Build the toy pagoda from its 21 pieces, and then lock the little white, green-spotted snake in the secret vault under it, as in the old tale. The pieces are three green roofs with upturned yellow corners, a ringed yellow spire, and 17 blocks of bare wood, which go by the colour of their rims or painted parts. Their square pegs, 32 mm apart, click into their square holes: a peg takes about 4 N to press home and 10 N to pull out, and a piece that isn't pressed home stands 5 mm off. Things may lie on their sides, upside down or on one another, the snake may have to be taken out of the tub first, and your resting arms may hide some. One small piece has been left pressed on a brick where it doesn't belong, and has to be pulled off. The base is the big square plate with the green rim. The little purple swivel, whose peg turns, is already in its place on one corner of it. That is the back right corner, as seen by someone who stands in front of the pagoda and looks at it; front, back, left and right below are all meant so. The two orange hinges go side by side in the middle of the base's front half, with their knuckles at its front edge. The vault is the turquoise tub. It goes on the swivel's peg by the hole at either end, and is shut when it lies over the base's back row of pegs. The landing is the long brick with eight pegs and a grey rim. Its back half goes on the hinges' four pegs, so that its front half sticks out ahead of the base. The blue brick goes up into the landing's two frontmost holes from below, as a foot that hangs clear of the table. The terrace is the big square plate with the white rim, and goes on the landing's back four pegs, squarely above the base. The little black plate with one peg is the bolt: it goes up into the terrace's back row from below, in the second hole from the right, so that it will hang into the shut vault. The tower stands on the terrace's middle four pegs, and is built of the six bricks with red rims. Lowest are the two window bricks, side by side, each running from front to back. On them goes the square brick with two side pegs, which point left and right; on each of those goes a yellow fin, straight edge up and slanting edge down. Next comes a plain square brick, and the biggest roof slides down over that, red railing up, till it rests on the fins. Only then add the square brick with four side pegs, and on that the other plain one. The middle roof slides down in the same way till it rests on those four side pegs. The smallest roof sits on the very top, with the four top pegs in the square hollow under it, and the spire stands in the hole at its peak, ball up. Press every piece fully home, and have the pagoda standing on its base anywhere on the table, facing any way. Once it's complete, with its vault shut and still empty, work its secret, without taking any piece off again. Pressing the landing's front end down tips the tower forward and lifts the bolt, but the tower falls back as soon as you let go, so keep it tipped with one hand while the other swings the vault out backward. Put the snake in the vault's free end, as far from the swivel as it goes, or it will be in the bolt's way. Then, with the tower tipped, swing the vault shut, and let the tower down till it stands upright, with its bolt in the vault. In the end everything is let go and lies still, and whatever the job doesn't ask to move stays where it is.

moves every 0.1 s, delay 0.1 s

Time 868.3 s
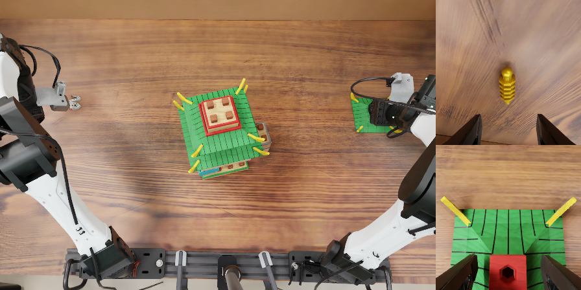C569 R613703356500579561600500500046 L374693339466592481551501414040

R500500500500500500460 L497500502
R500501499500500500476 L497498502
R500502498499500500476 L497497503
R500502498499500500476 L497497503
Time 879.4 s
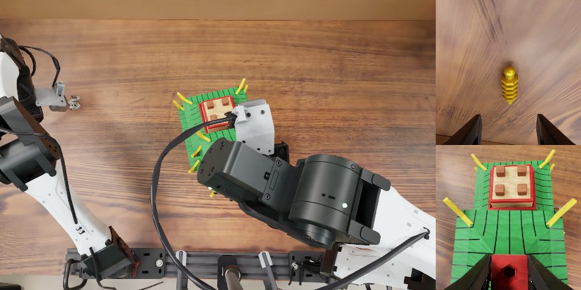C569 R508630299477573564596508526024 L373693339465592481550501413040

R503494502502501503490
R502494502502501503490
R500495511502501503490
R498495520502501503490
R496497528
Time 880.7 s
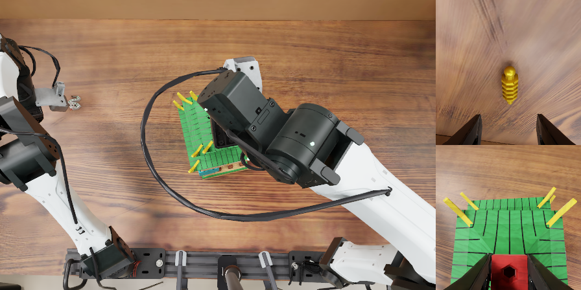C569 R505633319477572565597509524024 L373693339465592481550501413040

R493490517502498504490
R494491515502498503490
R495490513502499504490
R495492511502499504490
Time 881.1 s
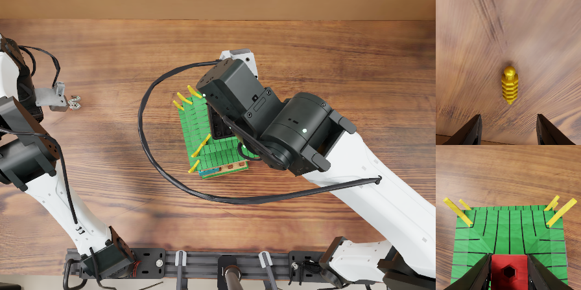C569 R504633323477573565596509525024 L373693339465592481550501413040

R496494508502499504490
R496497507502499503490
R497499506502499503490
R499501505
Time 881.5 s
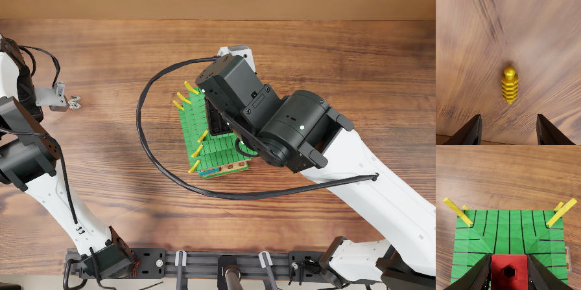C569 R502633324475571566596510525024 L373693339465592481550501413040

R501501503
R501498503
R501497503
R501497503
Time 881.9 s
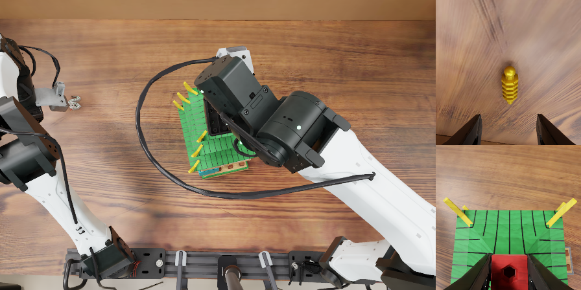C569 R502634325475571566596510526024 L373693339465592481550501413040

R501497503
R501497503
R501497503
R502498502
R502497501
R502497500
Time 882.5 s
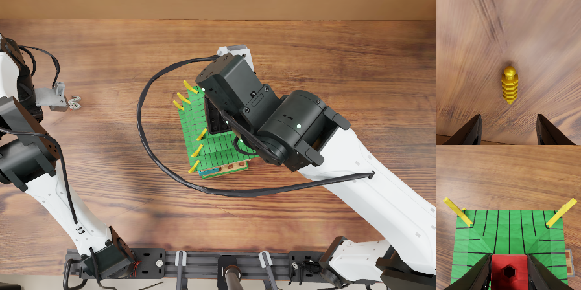C569 R502634326474571566596511526024 L373693339465592481550501413040

R501496500
R502496500
R502496500
R502496500
R501496499
R501496500
R502496499
R501496499
R501496499
R501496499
R501496500
R501496499
R501496499
R502496499
R502496499
R502496499
R502496499
R502495499
R501496500
R500498500
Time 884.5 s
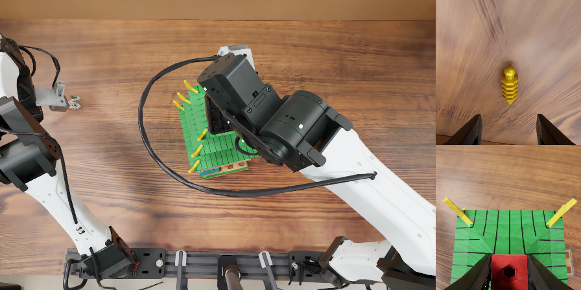C569 R502634326474571566596511526024 L373693339465592481550501413040

hold
hold
R500500500
R500502500
R500504500
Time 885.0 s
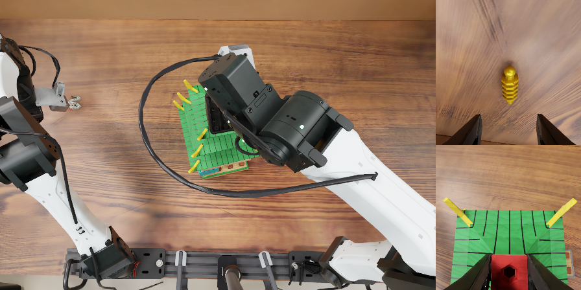C569 R502634326474570566596511526024 L373693339465592481550501413040

R500505500
R499503501
R498502501
R497501502
